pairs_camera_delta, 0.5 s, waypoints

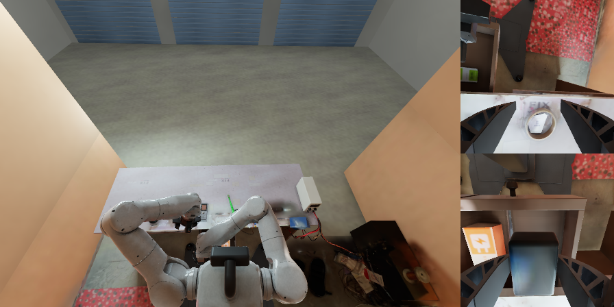R -127 551 1096, -2 47 88, -100 1 -3, 48. L -264 422 1049, -31 68 66, -93 -7 -37, 64. Camera 1246, 1 -62 -78

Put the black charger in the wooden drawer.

R: position x=+0 y=+29 z=+37 rotation rx=-0.1 ry=+0.1 rz=-0.2 grip=-45 | L: position x=+0 y=+0 z=+0 grip=-1
